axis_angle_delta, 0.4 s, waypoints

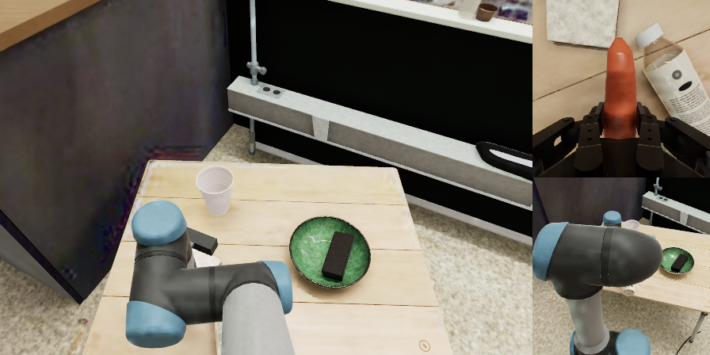R 441 166 99, -1 1 -100, -43 -90 0, 32. Camera 145 27 822, 66 -4 -75, -4 -100 2

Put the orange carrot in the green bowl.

position: 8.0 -15.8 0.7; rotation: 0.00 0.07 -1.00 0.6; gripper: 0.0
